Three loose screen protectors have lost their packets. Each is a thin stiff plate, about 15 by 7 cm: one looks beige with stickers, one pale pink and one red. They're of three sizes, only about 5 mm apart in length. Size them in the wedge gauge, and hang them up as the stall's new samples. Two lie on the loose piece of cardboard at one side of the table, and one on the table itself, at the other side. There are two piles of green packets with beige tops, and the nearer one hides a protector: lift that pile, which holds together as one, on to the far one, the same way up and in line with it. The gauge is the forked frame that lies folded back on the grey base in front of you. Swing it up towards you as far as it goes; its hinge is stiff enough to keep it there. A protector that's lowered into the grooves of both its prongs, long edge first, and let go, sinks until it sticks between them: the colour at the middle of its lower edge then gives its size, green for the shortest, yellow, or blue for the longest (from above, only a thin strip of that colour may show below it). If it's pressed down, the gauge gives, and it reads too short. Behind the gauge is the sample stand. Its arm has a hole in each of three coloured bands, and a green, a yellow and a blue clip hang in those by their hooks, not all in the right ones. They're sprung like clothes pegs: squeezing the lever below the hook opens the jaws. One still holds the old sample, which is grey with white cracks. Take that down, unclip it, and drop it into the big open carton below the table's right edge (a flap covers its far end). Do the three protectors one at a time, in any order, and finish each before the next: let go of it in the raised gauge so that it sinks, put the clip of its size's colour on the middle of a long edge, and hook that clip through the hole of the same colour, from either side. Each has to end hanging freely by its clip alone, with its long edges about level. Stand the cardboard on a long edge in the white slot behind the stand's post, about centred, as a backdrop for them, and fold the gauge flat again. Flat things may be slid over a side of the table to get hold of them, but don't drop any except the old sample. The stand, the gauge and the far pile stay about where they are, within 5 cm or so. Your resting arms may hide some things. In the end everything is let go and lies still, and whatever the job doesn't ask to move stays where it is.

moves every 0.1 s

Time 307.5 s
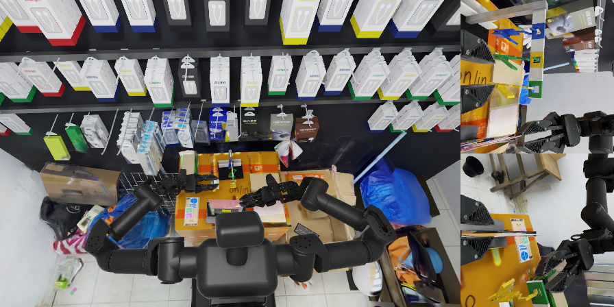C561 R515780342411545493506527596018e637734292 L488782367595526517518500402030e381753285

R500498500501500500507
hold
hold
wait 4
R504497501
R509495501
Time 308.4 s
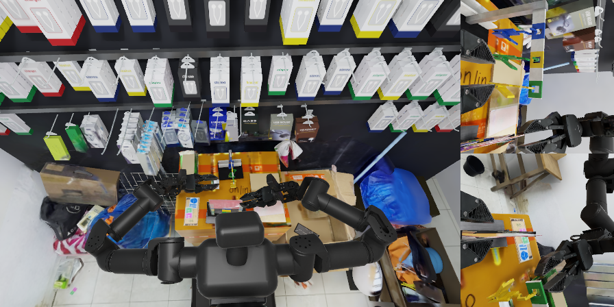C561 R515780342411546493506526596022e637733291 L488782367595526517518500402030e381753285

R511494502
R511494502
R512494503
R512494503
R514494506501500501510
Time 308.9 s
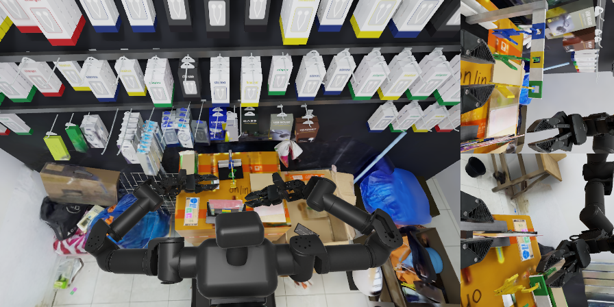C561 R522776343411545492505526597023e638729287 L488782367595526517518500402030e381753285

R515493509501500502510
R511500520504500504508
R505506528507500506500
R501511531507499507500
R499512531507499507500
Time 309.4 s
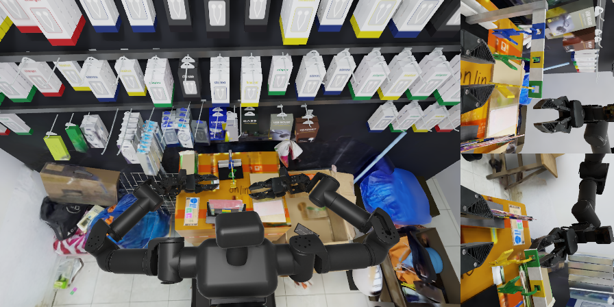C561 R525776355408538497502514599032e637732289 L488782367595526517518500402030e381753285

R498512528506499507500
R499509516503499504500
R499508513502500503500
R499506515503500504500
R499507514503499504500
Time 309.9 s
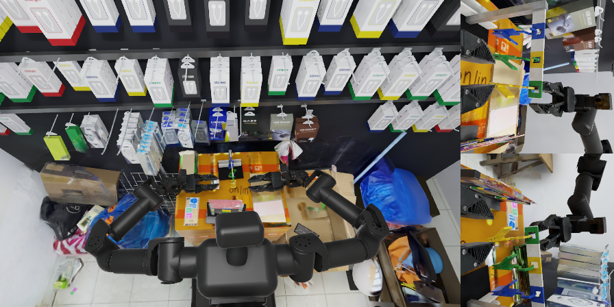C561 R525779365405531499500505600032e635739295 L488782367595526517518500402030e381753285

R499507511502499503500
R499506508501500502500
R500505506501500502500
R500504506
R500505506501500501500
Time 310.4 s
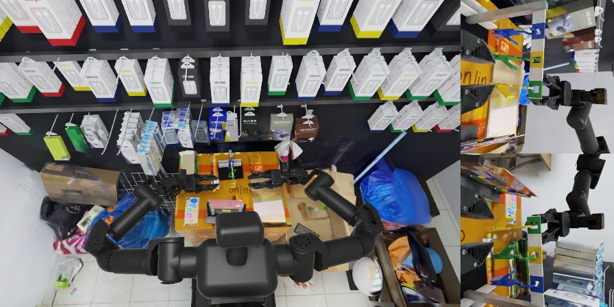C561 R525781370404527499500502600032e633743298 L488782367595526517518500402030e381753285

R499504506502499502500e496511503
R499504504e496511502
R500503502
R500502500
hold
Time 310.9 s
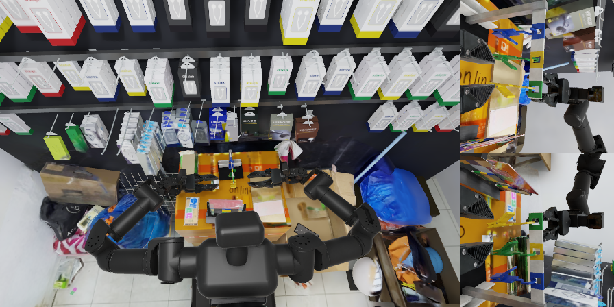C561 R525782371403526499499500600032e632747299 L488782367595526517518500402030e381753285

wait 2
R494503513500498500500
R488505527500497500500
R485503535501497501500
R491500523
R490501522500498500500
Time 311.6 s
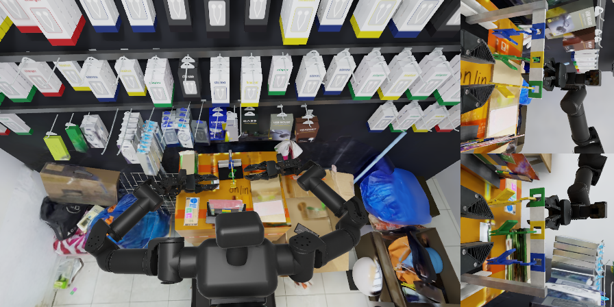C561 R521784382404526494494500600032e624753309 L488782367595526517518500402030e381753285

R488504528500496499500
R486503529500497500500
R482506518
R479511508
R476510500
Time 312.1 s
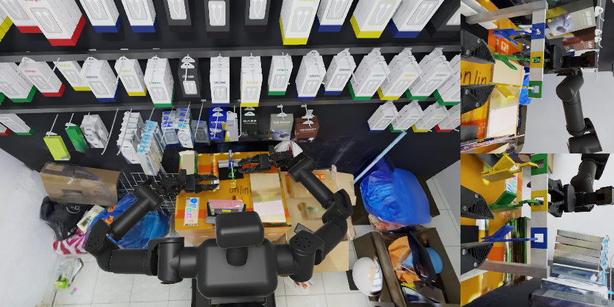C561 R512787391404526492491500600032e615758319 L488782367595526517518500402030e381753285

R476506498e487511505
R485502497e491508503
R486499497
R486500499
R488499497
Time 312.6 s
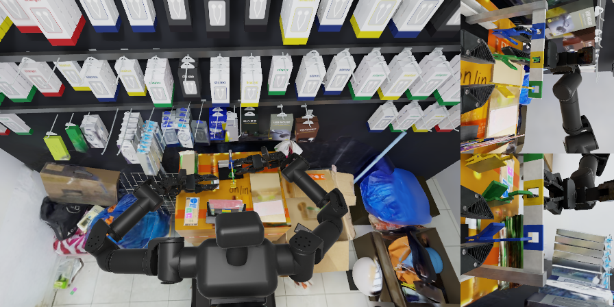C561 R504788391404526492491501600032e611761321 L488782367595526517518500402030e381753285

R494491498
R497483499
R499485500
R500493501
R501499499500499500488
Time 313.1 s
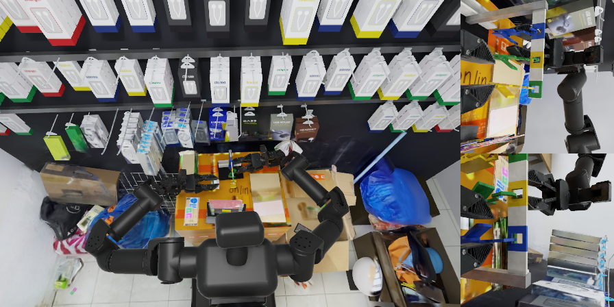C561 R503784390404526491491500600031e611759321 L488782367595526517518500402030e381753285

R501499497500499500488
R500498499500500500471
R500497501500500500476
R500498501500500500484
R500499501500500501489
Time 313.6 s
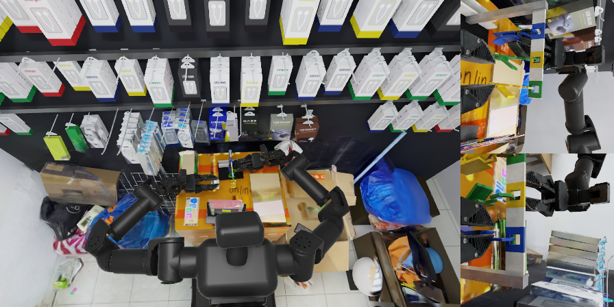C561 R503783390404527491490500600012e612759322 L488782367595526517518500402030e381753285

R500499500500500501489
R500500500500500500489
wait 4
R500499500
R500498500
R505496501
R510493502
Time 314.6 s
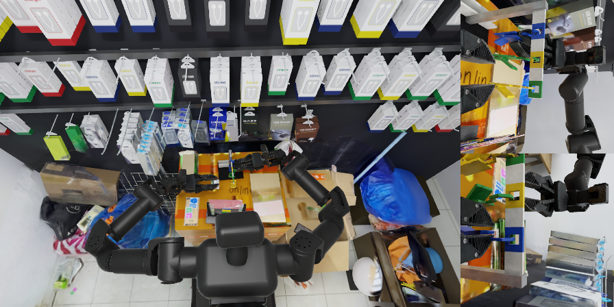C561 R504782390404526491490500600012e612759321 L488782367595526517518500402030e381753285

R517493504
R521494506
R520494502
R516493496499501500490
R510489481497501500490
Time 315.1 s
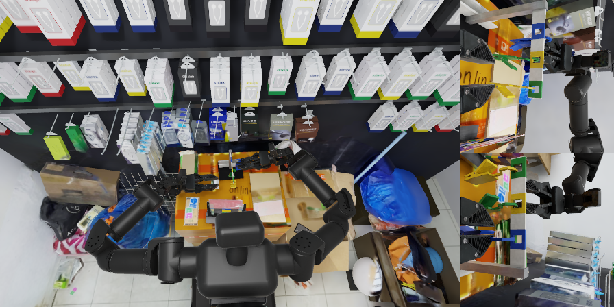C561 R512778389404526491491501600012e617755318 L488782367595526517518500402030e381753285

R506487470496502499490
R505486467496502499490
R505486467496502499490
R505486466496502499490
R505486466496501499490
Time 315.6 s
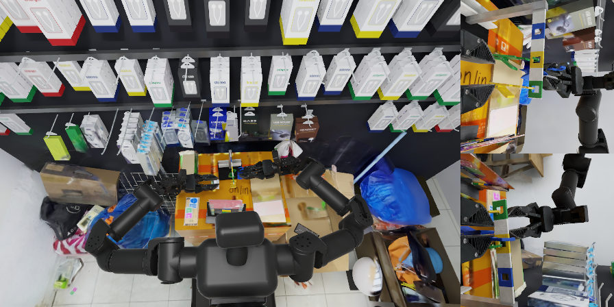C561 R514771375404527493495508600012e627749308 L488782367595526517518500402030e381753285

R505486466496501498490
R505486467496502498490
R505485467497502499490e515483475
R498490472496502499490e510489482
R492493477495502499490
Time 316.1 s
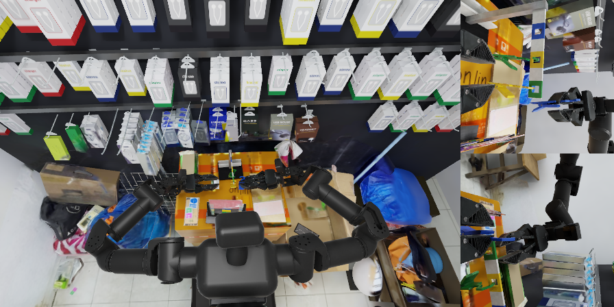C561 R514764358404528495500516599012e634740297 L488782367595526517518500402030e381753285

R479496484495502499490
R469498491495503498490
R470497492496501499490
R476497491497501500490
R480501491497501500490
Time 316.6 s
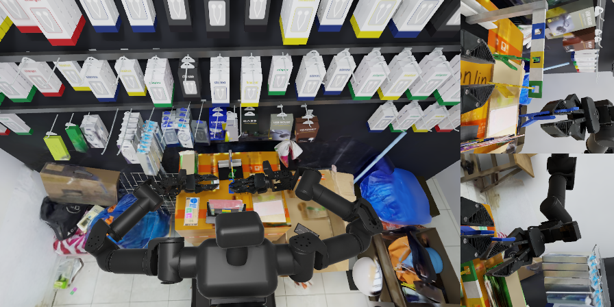C561 R503763355405530498505523597012e631743302 L488782367595526517518500402030e381753285

R482502490497500500490
R487502493
R493503492
R496505491
R497505491
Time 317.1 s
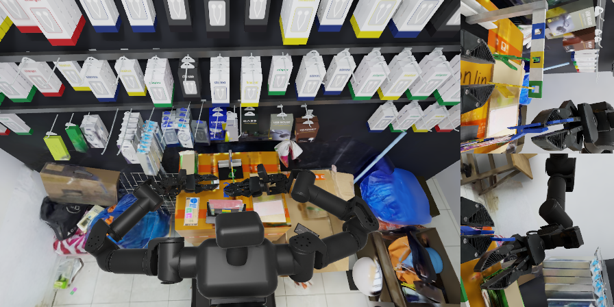C561 R497765351405530497505525597012e630746305 L488782367595526517518500402030e381753285

R498505493
R499505493
R499506493
R498505493
R499504496
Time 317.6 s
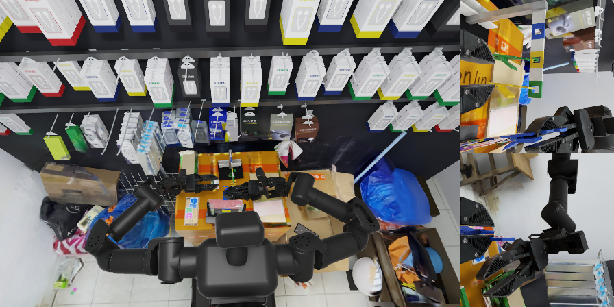C561 R496766348405530497505525597012e630746303 L488782367595526517518500402030e381753285

R500502498
hold
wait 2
R499505498499500499490
R499509497
R499510496
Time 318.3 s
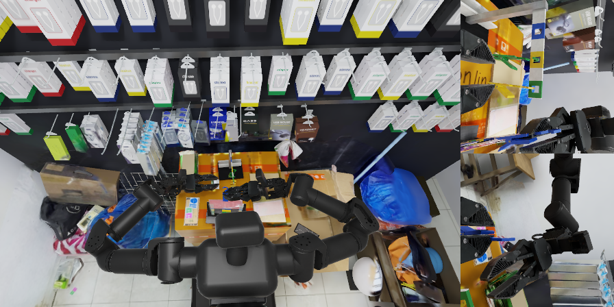C561 R496769347405531497505526596012e630747303 L488782367595526517518500402030e381753285

R499510495
R500509495
R501509495
R501505497
R500502498
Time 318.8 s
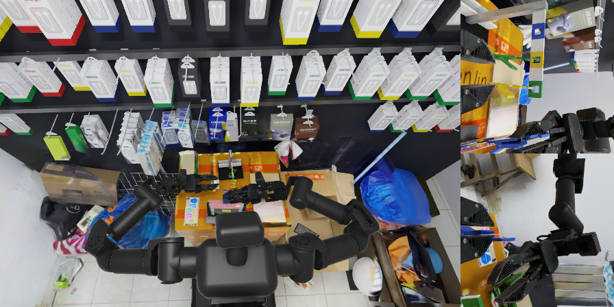C561 R496772345405531497505526596012e630747302 L488782367595526517518500402030e381753285

R500500498500500499514
R500500497500500499506
R500498497500500500521
R500498497500500500515
R499499498500500500511
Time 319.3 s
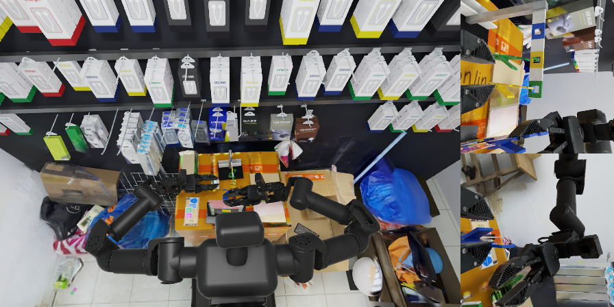C561 R496772344405532497505526596031e631747301 L488782367595526517518500402030e381753285

hold
R503494503498501502500
R506488505496501504500
R508487509496502504500
R508487509496502504500
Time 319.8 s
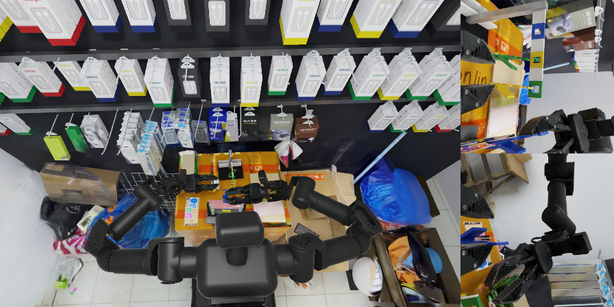C561 R498767345404526496505531595033e632745300 L488782367595526517518500402030e381753285

R505493508498502502487
R502500509500501501487
R500501505500500500470
R500501502500500500476
R500499501500500500486
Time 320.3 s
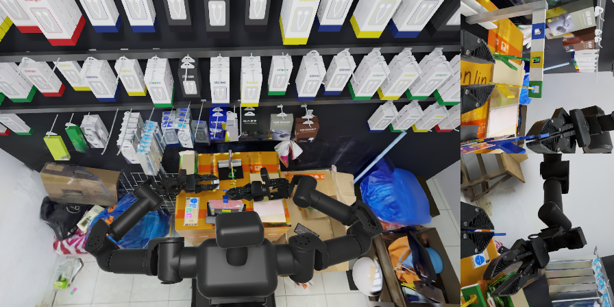C561 R499767348403525497506532595003e632745300 L488782367595526517518500402030e381753285

hold
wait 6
R500498500
R500497500
R499497500
R499497500
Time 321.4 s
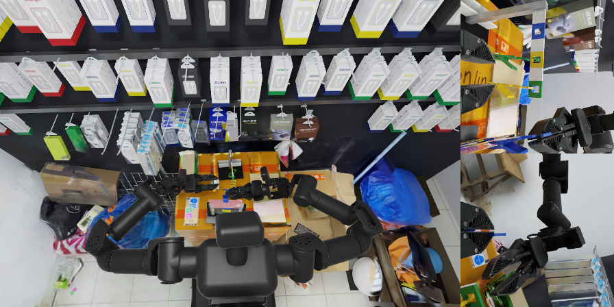C561 R499766348403525497506532594003e632745300 L488782367595526517518500402030e381753285

R500491501
R501486502500500501498
R502483504501501502498
R503483505501501503498
R504481505501501503498
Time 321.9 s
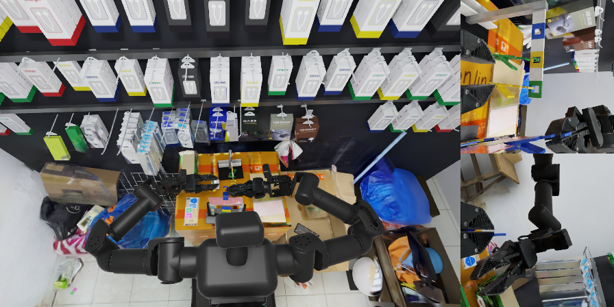C561 R499760349403523498505532594003e632743300 L488782367595526517518500402030e381753285

R505480506500501504498
R508480507502501502498
R511482508503502500498
R522488505507503499498
R532496502510503499498
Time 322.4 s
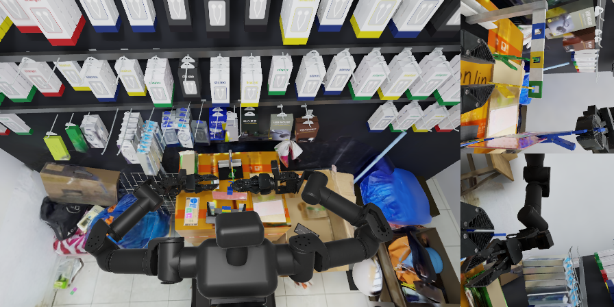C561 R506749351402519501506525596003e635735294 L488782367595526517518500402030e381753285

R533503501508503498498
R533504501507503498498
R535503500509503498498
R538504500509504498498
R524505500504503499498
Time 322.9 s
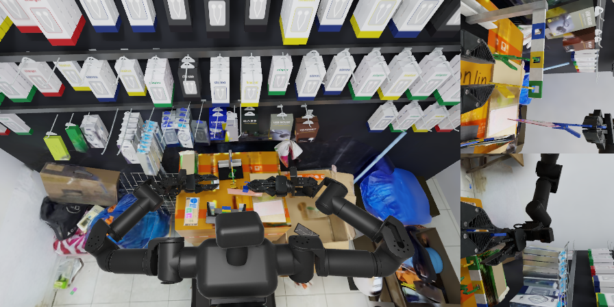C561 R522748351402520509511510599003e639719277 L488782367595526517518500402030e381753285

R523508503504503499498
R530506506508503499498
R524507506505503498498e497481488
R513512514501504499498e499497503
R509517523501504499498
